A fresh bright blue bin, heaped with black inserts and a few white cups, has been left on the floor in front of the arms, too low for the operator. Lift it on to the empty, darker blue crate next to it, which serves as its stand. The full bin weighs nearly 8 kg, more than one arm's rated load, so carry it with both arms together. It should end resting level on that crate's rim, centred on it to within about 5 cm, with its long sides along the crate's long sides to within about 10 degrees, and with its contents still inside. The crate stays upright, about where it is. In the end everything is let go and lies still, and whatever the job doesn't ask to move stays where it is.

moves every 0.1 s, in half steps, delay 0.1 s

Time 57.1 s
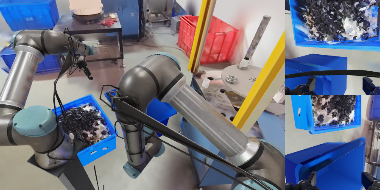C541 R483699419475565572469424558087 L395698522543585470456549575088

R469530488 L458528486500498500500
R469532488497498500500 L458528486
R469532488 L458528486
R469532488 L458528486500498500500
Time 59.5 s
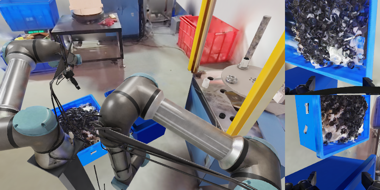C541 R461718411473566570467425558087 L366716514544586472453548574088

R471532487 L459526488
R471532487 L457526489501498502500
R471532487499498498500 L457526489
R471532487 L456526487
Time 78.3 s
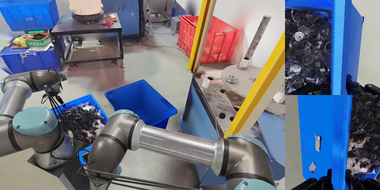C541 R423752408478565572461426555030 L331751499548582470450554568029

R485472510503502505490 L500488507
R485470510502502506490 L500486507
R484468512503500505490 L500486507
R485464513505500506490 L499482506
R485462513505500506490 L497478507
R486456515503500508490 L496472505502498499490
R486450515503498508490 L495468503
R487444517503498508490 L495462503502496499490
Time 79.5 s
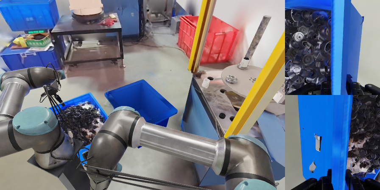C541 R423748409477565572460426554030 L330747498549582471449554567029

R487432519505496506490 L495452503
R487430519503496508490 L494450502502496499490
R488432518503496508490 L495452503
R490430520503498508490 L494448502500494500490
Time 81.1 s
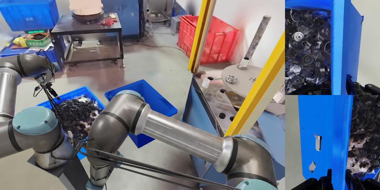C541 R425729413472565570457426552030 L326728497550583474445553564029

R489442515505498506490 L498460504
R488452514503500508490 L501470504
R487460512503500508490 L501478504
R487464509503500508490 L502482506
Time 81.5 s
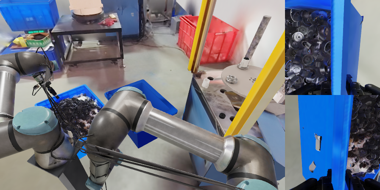C541 R426725414472565570456426551030 L326724497550583475444553564029

R487466509503500508490 L502484506
R487468509505500506490 L502486506
R485468510505500506490 L502486506
R485468510503502505490 L502486506
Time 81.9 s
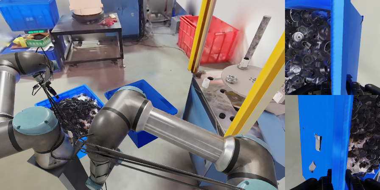C541 R426725414471565570456426551030 L326724497550583475444553564029

R485470510503502505490 L502486506
R485470510503502505490 L502486506
R485470510503502505490 L502488506
R484470509505500506490 L502488506
R484470509503500508490 L502488506
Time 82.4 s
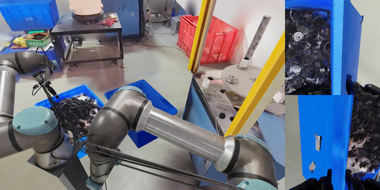C541 R426725414472566570456426551030 L326724497551583475444553564029

R484470509503500508490 L502488506
R484470509503500508490 L502488506
R484466509503500508490 L502484506
R485464510505500506490 L502482506
R487456512505500506490 L501474504500498500490
R488450514505500506490 L501468504
R489440515505500506490 L501458504500496500490
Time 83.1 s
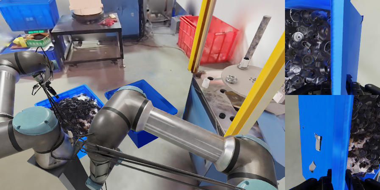C541 R426724414471566570456426551030 L326723497550583475444553564029

R491432514505498506490 L500452503
R491432514503498508490 L500452503
R491428514502498506490 L500448503
R492426516502498506490 L501446504500496497490
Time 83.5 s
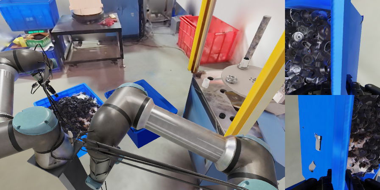C541 R426720415471565570456426551030 L325719497550583475443553563029

R492424516502498506490 L501442504
R492424516503498505490 L501440504
R493430515503500505490 L502444503
R493430515505500506490 L503444505
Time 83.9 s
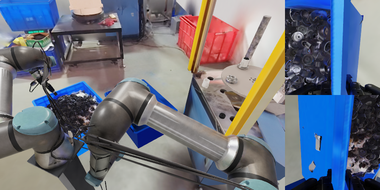C541 R427715415470566569455426550030 L325714496551582476443554562029

R492428513505500506490 L505442504
R495426513505500506490 L506442505
R495424513503500505490 L506440505
R495422513503500505490 L506438505502498499490
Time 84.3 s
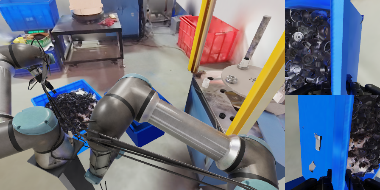C541 R427710416470565569455426550030 L325709496551582476443554562029

R495422513502500506490 L506438505
R494430512502500506490 L506444505
R495430511502500506490 L507444507
R494430509503500505490 L510444507
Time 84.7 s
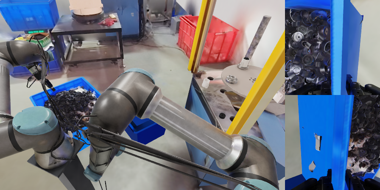C541 R428704417470565569455426550030 L325703496551582476443554562029

R496426508503500505490 L513442508
R496424508503500505490 L514440509
R497424510503502505490 L515438511
R497424510505502506490 L515438511
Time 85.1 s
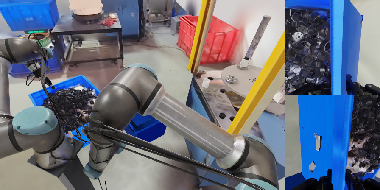C541 R428699417470566569455426550030 L326698497552582476443554562029

R496430508505502506490 L514444509
R497432507505502506490 L515446511
R497432507503502505490 L517446510502502499490
R498430504502504506490 L518444512
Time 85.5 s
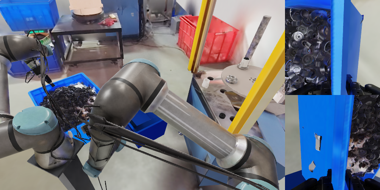C541 R429694417470565569455426550030 L327693497551582476443554562029

R498428504502504506490 L521442512
R498426504502504506490 L522440514502504499490
R497426502503504505490 L522440514
R497432502503504505490 L519446513
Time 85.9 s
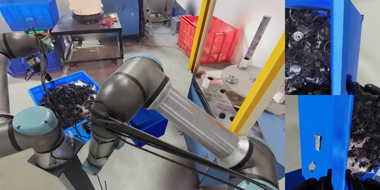C541 R430688417471566570456426551030 L329688498551582476443554562029

R496434501503504505490 L522448514500504500490
R497436500503506505490 L525448514
R497434500505506506490 L526448516500506500490
R498434497505506506490 L529446516
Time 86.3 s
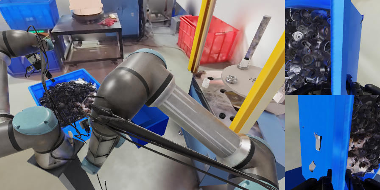C541 R431684416472566570456426551030 L331683499551582475444554563029

R498432497505506506490 L529444516502506499490
R498432497503506505490 L529444516502506499490
R496438498503506505490 L526448516
R496438498503506505490 L527450517502506499490
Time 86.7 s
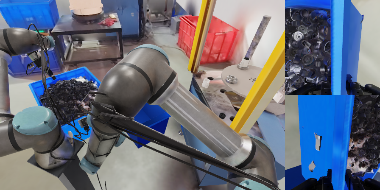C541 R432679415473565571457426552030 L334678500550582474446554564029

R496440498502508506490 L527450517502506499490
R498438497502508506490 L530450518502506499490
R497438495502508506490 L533448518502508499490
R497436495503508505490 L534448520502508499490
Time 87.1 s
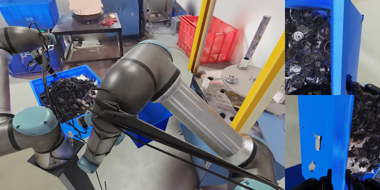C541 R432675414475566571459426553030 L337674502550582472447554566029

R497436495503508505490 L534446520502508499490
R496442498505508506490 L530452518503506500490
R500444500505508506490 L530454518503506500490
R503446500505508506490 L533456518501506502490
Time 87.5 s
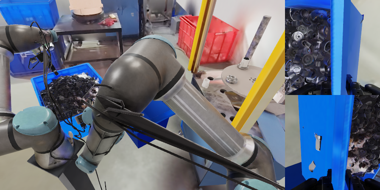C541 R433671413477566572460426555030 L341670503549582471450554567029

R505446504503508505490 L537458520500506500490
R508446504503508505490 L538458522500506500490
R508446504503508505490 L541458522502506499490
R510452503503506505473 L542458521502506499490
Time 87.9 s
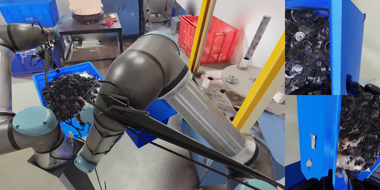C541 R434665413479564574463425555021 L345667505548582469451554568029

R500500500500500500484 L500500500500500500490
R500500500 L500500500500500500476
R497504500 L493504497500498500489
R497504500 L493504497
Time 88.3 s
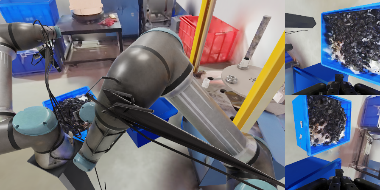C541 R434663413479564574464424555000 L347665506548582469452554569001

L494504499
L497504500
hold
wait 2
R512498499500502500540 L503506490501502502540
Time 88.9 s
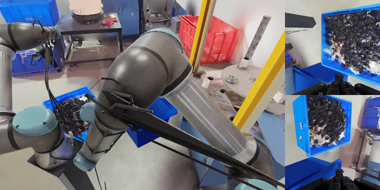C541 R434663413478564574464424555000 L346665505548582469451554568001

R520500498500502500540 L508512480501502504540
R531500495500502500540 L511514470502502506540
R537498493500502500540 L514514465500504507540
R539496492500500500540 L516516464501504509540
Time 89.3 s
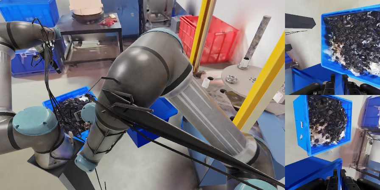C541 R436664413479564574464425555016 L346667503547583469451554569024

R540496491500500500540 L516516461501504509540
R542496490500500500540 L516518461501504509540
R531498492500500500540 L513512471500502507540
R531498492500500500540 L513512471500502507532
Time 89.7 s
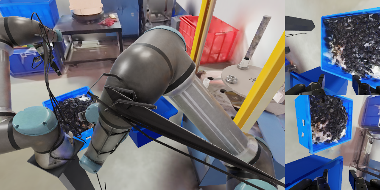C541 R441664412479564574464425555050 L348669498544584468450552570063

R534498493500500500530 L514514468500502507518
R536498492500500500515 L516516467500502507508
R539498492500500500508 L516518464501502509507
R540498491500500500505 L516518461501502509500
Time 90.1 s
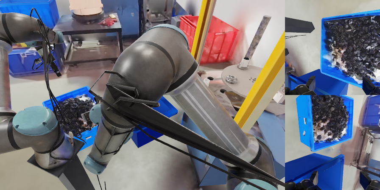C541 R445664411479564574464425555084 L350671494541585468449551570088

R540498491 L516518461501504509500
R542498490 L516518461501504509500
R531496492 L513514471502504506500
R533496494 L513514471502502506500
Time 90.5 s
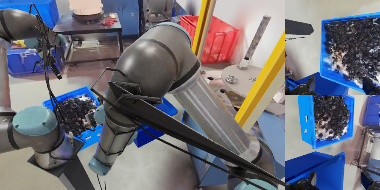C541 R449664410479564574464425555087 L352674490538587468448549571088

R534498493 L513516471502502506500
R536498492 L514518468502502506500
R539498492 L514520465500502507500
R540498491 L516522464500504507500
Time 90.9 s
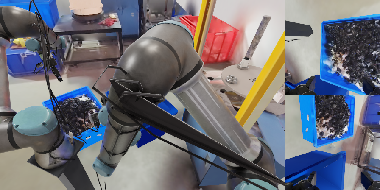C541 R453664409479564574464425555087 L353676486535588468448547571088

R540498491 L516522461501504509500
R542498490 L516522461501504509500
R531498492 L513516471502502506500
R533498491 L512516472502502506500
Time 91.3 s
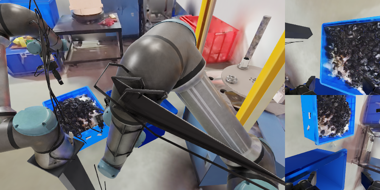C541 R458664408479564574464425555087 L355679481532589468447545572088

R534498493 L512518472502502506500
R536498492 L513520471500502507500
R539498492 L514524468500502507500
R540498491 L516524467500502507500
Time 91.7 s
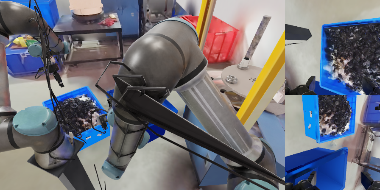C541 R462664407479564574464425555087 L357682477530590468447544573088

R540498491 L514526465501504509500
R542498490 L516526464501504509500
R531498492 L512520472502502506500
R533498494 L513520473502502506500
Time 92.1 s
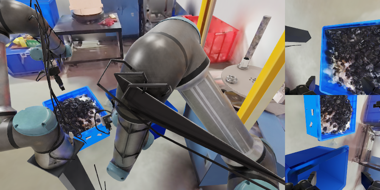C541 R467664406479564574464425555087 L358685473526591468446542573088

R534498493 L511520475502502506500
R536498492 L512524472500502507500
R539498492 L512526469500502507500
R540498491 L514528468500504507500
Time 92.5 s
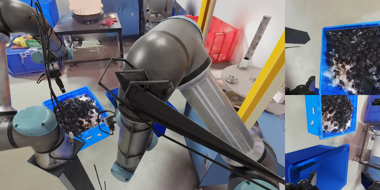C541 R471664405479564574464425555087 L360688470524592468446540574088

R540498491 L514528468500504507500
R542498490 L516528467500504507500
R531498492 L511520475502502506500
R531498492 L511522475502502506500
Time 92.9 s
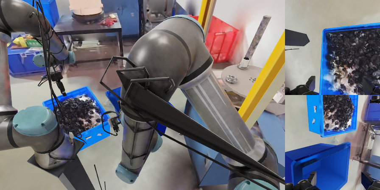C541 R476665404479564574464425555087 L361692465521592467446539574088

R534498493 L511524475502502506500
R536498492 L513526473502502506500
R539498492 L512528472502502506500
R540498491 L513530471500502507500
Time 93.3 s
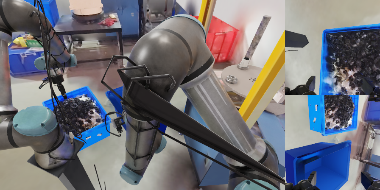C541 R480665403479564574464425555087 L363695462519593468445537575088

R540498491 L512530469500502507500
R542498490 L512532469500502507500
R531498492 L510526476
R524498495 L511528475501502504500
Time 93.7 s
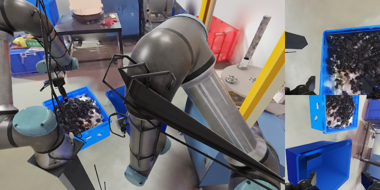C541 R484665402479564574464425555087 L364698458516593468445535575088

R513498498 L511530475501502504500
R506498498 L512532472501504504500
R504498499 L513534471500504507500
L512536469500504507500
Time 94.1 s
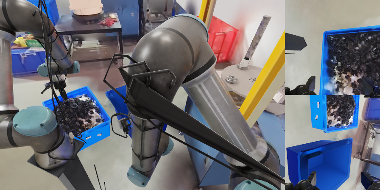C541 R486665402479564574464425555087 L365702455514594468445534576088

L512536469500502507500
L512536469500502507500
L510528476
L510528476
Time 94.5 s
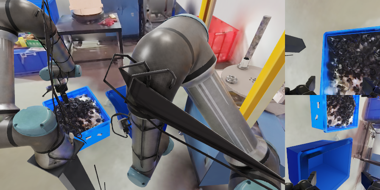C541 R487665402479564574464425555087 L367706452511594468445532577088

L510530476501502504500
L510532473501502504500
L512536472499502506500
L513538471500502507500
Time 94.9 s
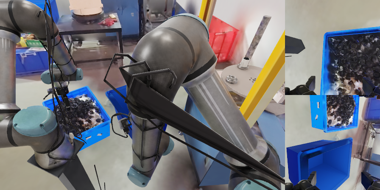C541 R487664402479564574464425555087 L368709449509594468444531577088

L513538471500502507500
L512538469500502507500
L510530476
L510530476
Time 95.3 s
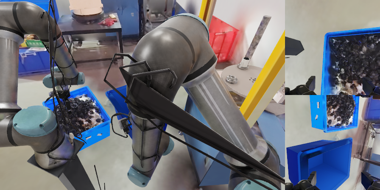C541 R487664402479564574464425555087 L370714445506595468444529577088

L510530476501502504500
L511534475501502504500
L512536472499504506500
L512538472500504507500
